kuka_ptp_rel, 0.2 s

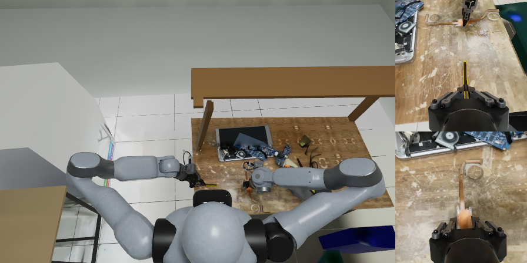R joints -118 -34 52 133 148 -6 43, 302 -240 14, 17 0 -98, -5 -100 -1, 33. L joints -32 -42 94 -118 -57 25 17, 316 -1 24, -3 -56 -83, -100 5 0, 9. Camera -80 31 1254, 51 0 -86, -1 -100 -1

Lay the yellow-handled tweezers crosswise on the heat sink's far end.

R: GRIP(0.0)
L: PTP_REL {A1 -0.39, A2 -2.16, A3 -2.03, A4 0.43, A5 -2.47, A6 1.58, A7 -0.71}
L: GRIP(0.0)
